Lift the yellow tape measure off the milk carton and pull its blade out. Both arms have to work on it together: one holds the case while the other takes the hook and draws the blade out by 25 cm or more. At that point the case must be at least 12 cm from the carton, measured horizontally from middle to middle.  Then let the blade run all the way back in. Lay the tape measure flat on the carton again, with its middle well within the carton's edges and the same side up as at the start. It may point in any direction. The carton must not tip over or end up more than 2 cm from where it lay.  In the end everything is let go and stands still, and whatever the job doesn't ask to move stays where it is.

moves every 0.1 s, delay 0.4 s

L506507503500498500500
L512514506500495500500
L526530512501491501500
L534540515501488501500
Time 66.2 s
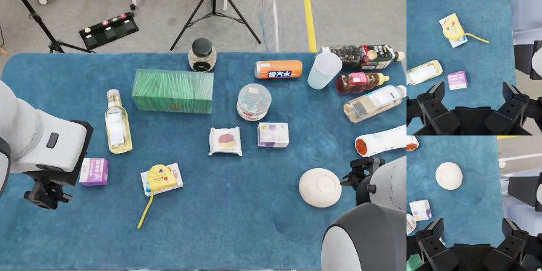C569 R563631264500600503482503402085e542550145 L440636283502600497484498401085e419549168

L541551518501486501500
L541554520501485500500
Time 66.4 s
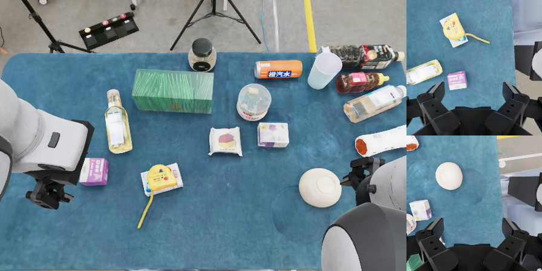C569 R563631264500600503482503402085e542550145 L441637283502600497486497401085e420549169

L540555520501486501500
L537554518501487501500
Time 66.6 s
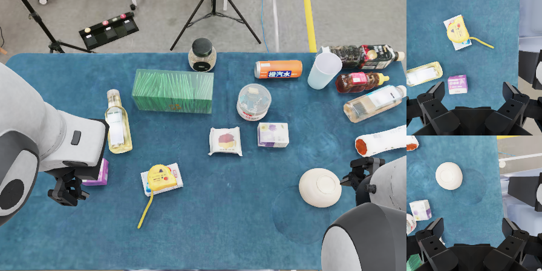C569 R563631264500600503482503402085e542550145 L448647286501600498496498400085e422546177

L527548514501491501500
L517544511501494501500
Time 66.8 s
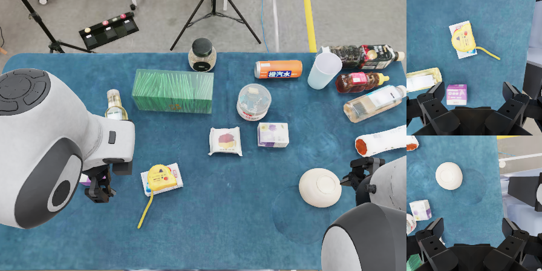C569 R563631264500600503482503402085e542550145 L457658290501600499508499400085e426543188

L506530506501497500500
L503519503
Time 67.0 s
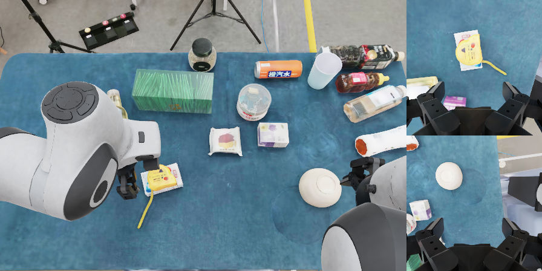C569 R563631264500600503482503402085e542550145 L465670293500600499517499402085e430542200

L499507501
L499502500
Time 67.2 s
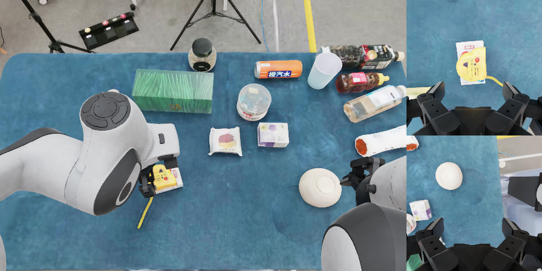C569 R563631264500600503482503402085e542550145 L468679294500600499522499402085e433542211

hold
hold
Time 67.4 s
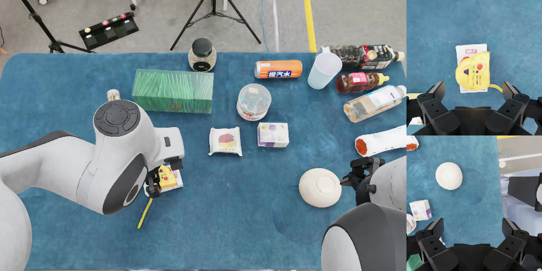C569 R563631264500600503482503402085e542550145 L469683295500600500523500403085e433543215

L501503501
L501506501
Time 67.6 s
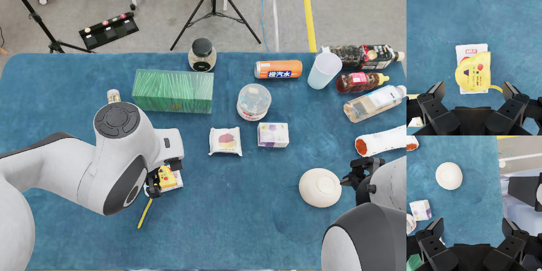C569 R563631264500600503482503402085e542550145 L469684295500600500523500403085e434543216

L501517502
L501526502
L501530502
L501528502
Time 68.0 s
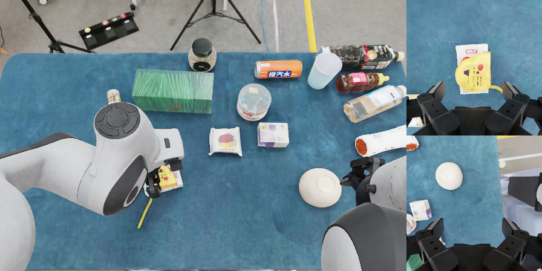C569 R563631264500600503482503402085e542550145 L469685295500600500522500403085e434543218

L500518502500500500460
L500511502500500500460
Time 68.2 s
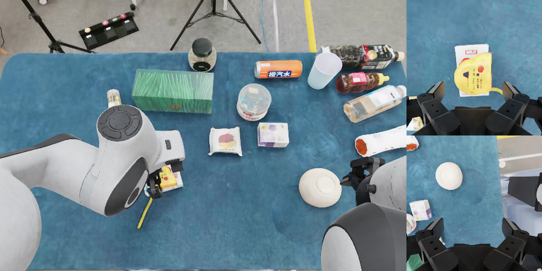C569 R563631264500600503482503402085e542550145 L469690295500600500522500403085e435545222

L500503502500500500460
L500500501500500501460
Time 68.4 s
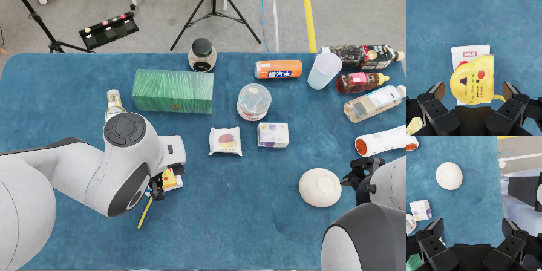C569 R563631264500600503482503402085e542550145 L470696295500600500522500403085e435547228

L500500501500499500460
L500500501500499500460
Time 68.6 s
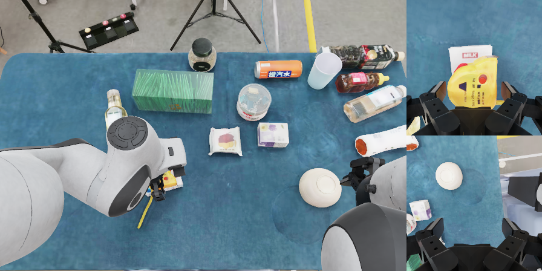C569 R563631264500600503482503402085e542550145 L469699295501600499522499403071e436548231

L500500501500500500460
R496503503501502503500 L500494501
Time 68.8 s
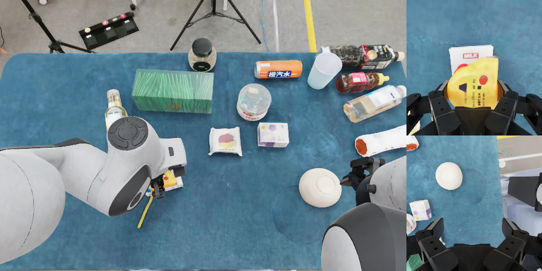C569 R563631264500600503482503402085e542550145 L469699295500600500522500403065e436548231

R491506505502503505500 L500487501
R482513511505506510500 L506473499497497499490
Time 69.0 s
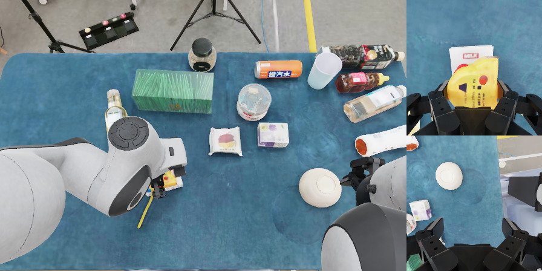C569 R563631264500600503482503402085e542550145 L469699295500600500523500403065e436548231

R475517515506508514500 L512464496495495497490
R468522519508511519460 L525457494490491493490
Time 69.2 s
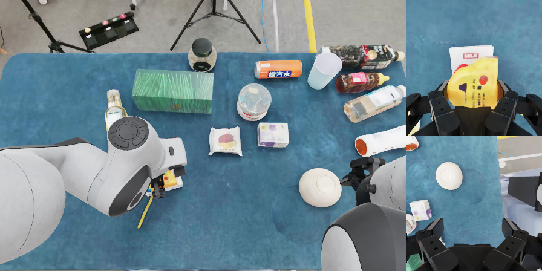C569 R563631264499600503481503402085e542550145 L469698295500600500523500403065e436548231

R465524521509512521460 L532455493486487491490
R461526523510513522460 L542457492482484488490
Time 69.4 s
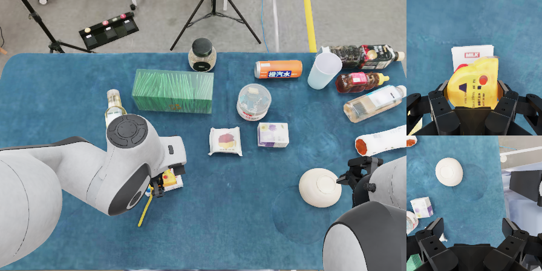C569 R561633265494600506478504403085e543550145 L470695296500600499524499403065e435546228

R460527523510513523460 L546460492481482487490
R461525524510513522460 L547472490480482487490
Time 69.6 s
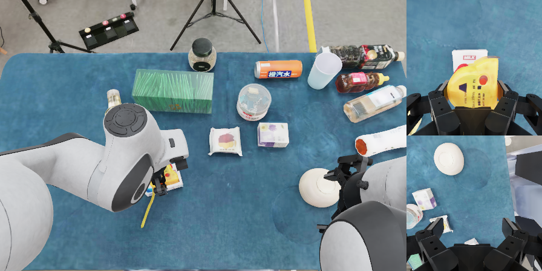C569 R553637270480597513468506406082e545549146 L474685294504600493531492405065e435544221

R463525523510513521464 L546481491480482487490
R467521521509511519473 L542492493482483488490
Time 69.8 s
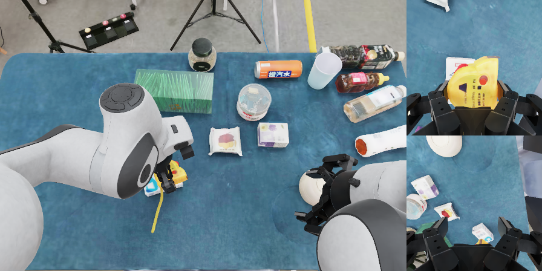C569 R545642274467592523458507410064e549548149 L482676292514597482541478412065e435544218

R472519519508510517482 L537496494484485489490
R482512515506507511491 L527498495489490493490
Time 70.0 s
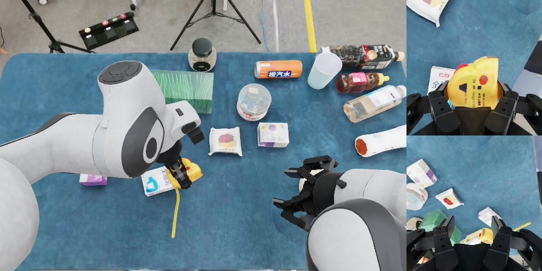C569 R537648279455583533448506415045e555547153 L492669290526592470550461423065e435544219

R488507511504505507500 L520498498493493495490
R495503505502502503500 L510497500497497497490
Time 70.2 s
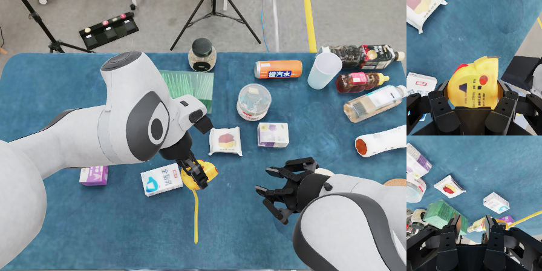C569 R530652283447574542440503420027e561545160 L501668288538585462556447436065e436545223

R499501502 L504497500
Re495499500 L501498500
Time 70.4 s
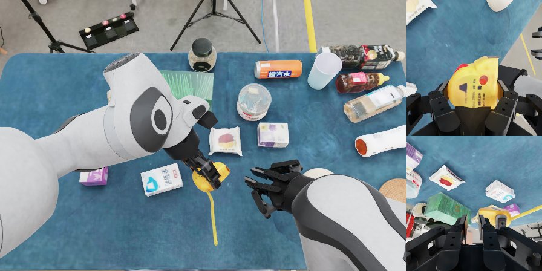C569 R527655286444568547436501423018e564544166 L505668287544580459557440444065e436546225

L501498501
hold
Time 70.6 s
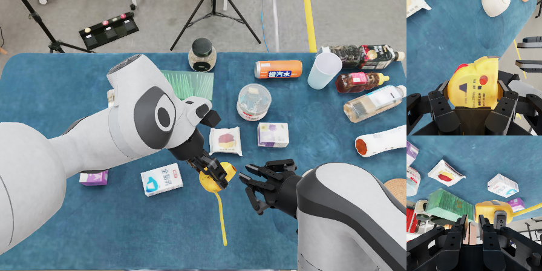C569 R525656288443565550434500425018e565544170 L508668286547577458558436449065e437546227

hold
hold
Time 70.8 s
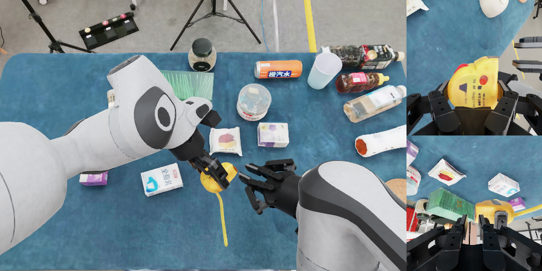C569 R525656288443564551434500425018e564544170 L509667286548577457557436449065e437546227

hold
hold
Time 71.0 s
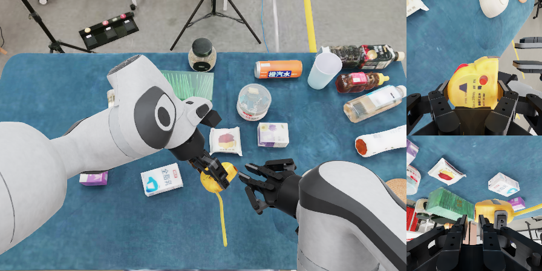C569 R525656288443564551434500425018e564544170 L509667286548577457557436449065e437546227

hold
hold
hold
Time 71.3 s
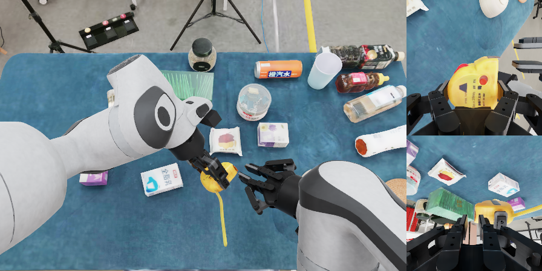C569 R525656288443564551434500425018e563544170 L509667286548577457557436449065e437546227

R497503502
R493506505
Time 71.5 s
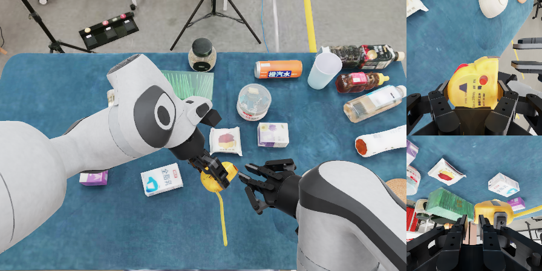C569 R525656288443564551434500425018e563544171 L509667286548576457557435449065e437546227

R490509507500501500500
R490509508
R494506505
R497503503
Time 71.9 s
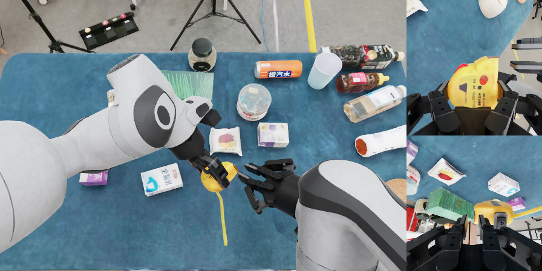C569 R524656288442564551434500425018e563543172 L509667286548576457557435449065e437546227

R499501501500500500482 L501499498
R500501500500500500482 L501498498
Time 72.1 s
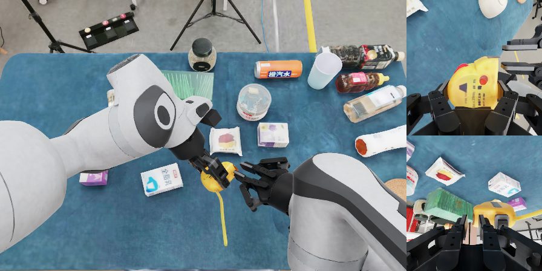C569 R522658290443564551434500425018e561543176 L509667286548576457557435449065e437546228

R500501500500500500485 L501498497
R499501500500500500494 L501499498
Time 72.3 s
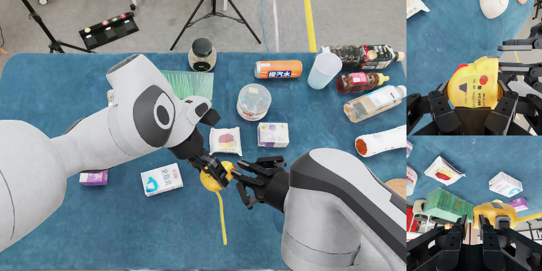C569 R521659291443564551433500425018e560542178 L508667287549576458557435450065e437546228

L501499498
L501499498
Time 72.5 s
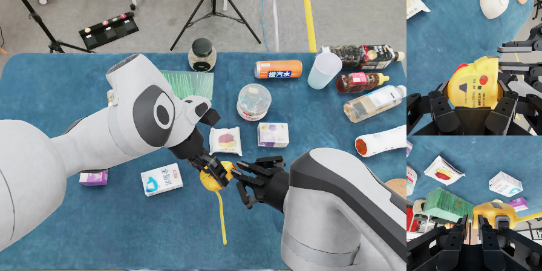C569 R521659291443564551433500425011e560542178 L508667287549576458557435449065e437546228

R504501505 L501499498
R509501511 L501499498
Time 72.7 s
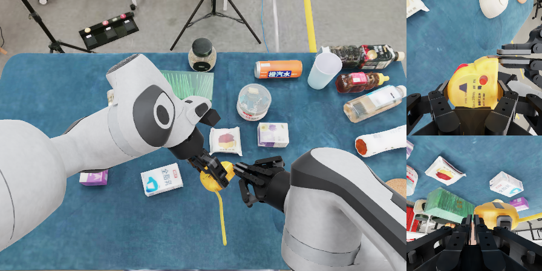C569 R521659291443564552433501426004e560542178 L508667287548576457557435449065e437546228

R521500524 L502499498
R528500532 L501499498
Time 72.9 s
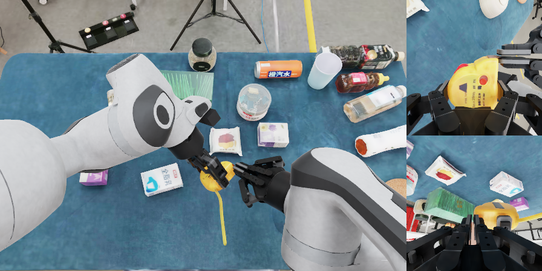C569 R521659291443564552433501426004e560542178 L508667287548576457557435449065e437546228

R537500542 L501499499
R540500547
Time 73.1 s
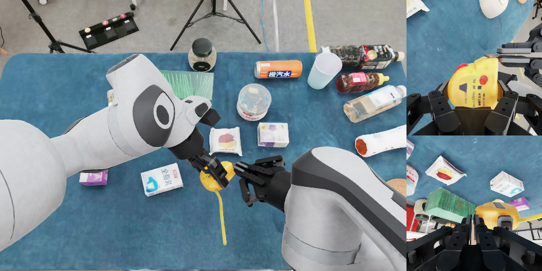C569 R523659293443564552433501426004e559542180 L508667287548576457557435449065e437546228

R544500552
R545500553
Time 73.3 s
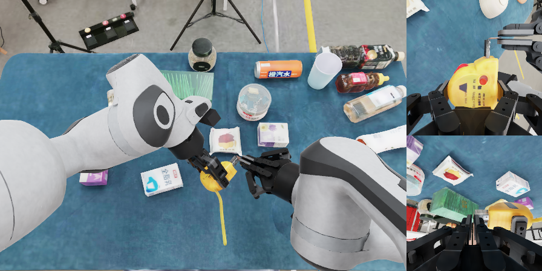C569 R529659299443564552433501426004e557542185 L509667287548576457557435449065e437546228

R544500551
R543500550
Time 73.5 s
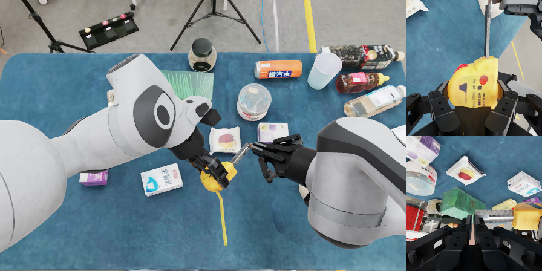C569 R537659308443564552433501426004e555543193 L509667287549576457557435450065e437546227

R537500543
R533500538
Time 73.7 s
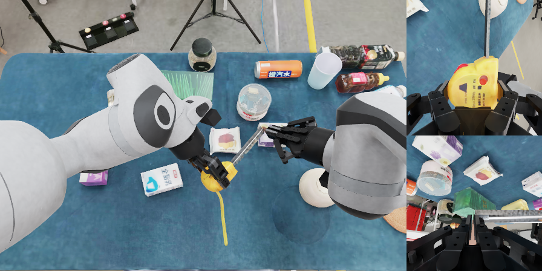C569 R546659319443564552433501426004e552545203 L509667287549576457557435450065e437546227

R522499526
R516499518
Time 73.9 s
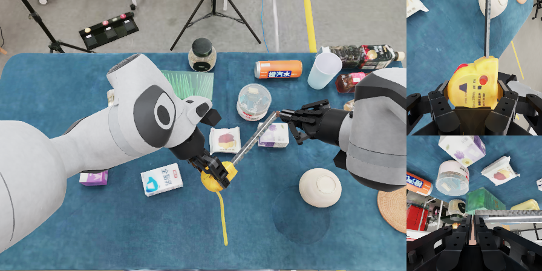C569 R555659329443564552433501426004e550548213 L509667287549576457557435450065e437546227

R507499507
R502500501
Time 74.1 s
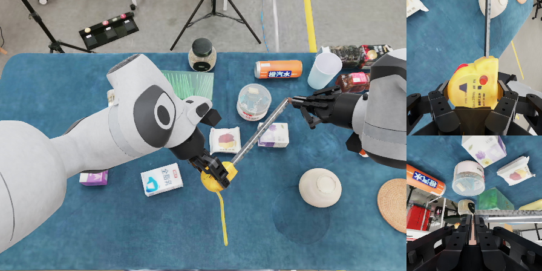C569 R561659335443564552433501426004e549551219 L509667286549576457557435450065e437546227

hold
hold
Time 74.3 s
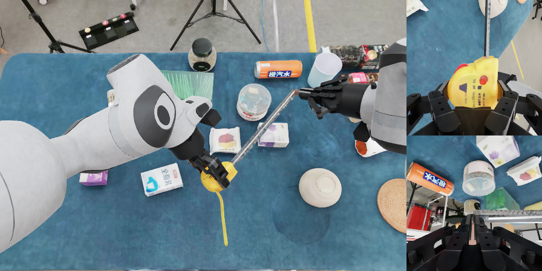C569 R566659341443564552433501425004e549554224 L509667286548576457557435450065e437546227

hold
hold
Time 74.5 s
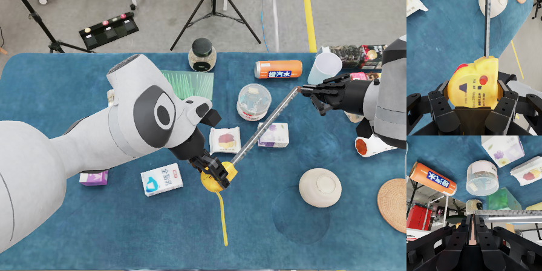C569 R566659342443564552433501425004e549554225 L509667286548576457557435450065e437546227

R496500493
R491500489
R481500477
R474500469
R466500458
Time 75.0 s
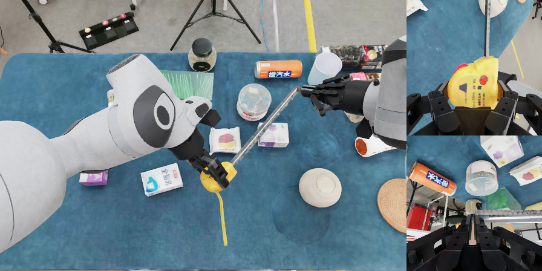C569 R566659341443564552433500425004e549554225 L509667286548576457557435449065e437546227

R462500454
R459500450
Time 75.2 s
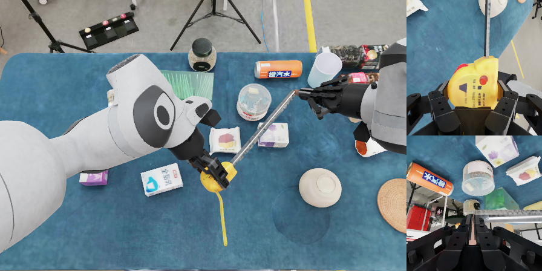C569 R563659337443564551433500425004e549552220 L509667286548576457557435449065e437546227

R458500449
R460499451
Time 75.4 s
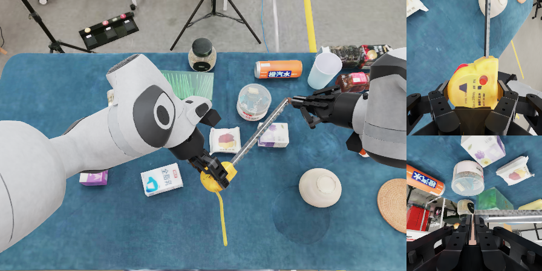C569 R556659329443564551434500425004e550548213 L509667286548576457557435449065e437546227

R461499453
R466499460
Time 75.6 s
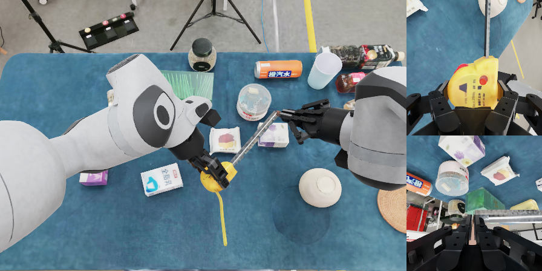C569 R547659319443564551434500425004e552545203 L509667286548576457557435449065e437546227

R470499464
R481499476500501500514
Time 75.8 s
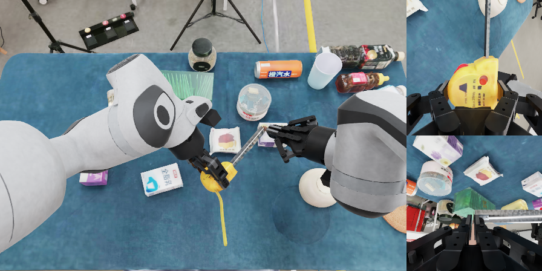C569 R538659309443564551434500425004e555543193 L509667286548576457557435449065e437546227

R488499484500501500507
R502493491501501500506
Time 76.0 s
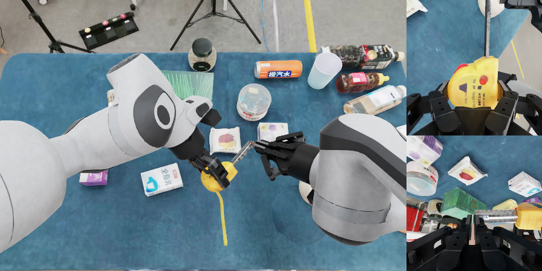C569 R532659302443564551434500425004e557542187 L509667286548576457557435449065e437546227

R509488491
R515484489
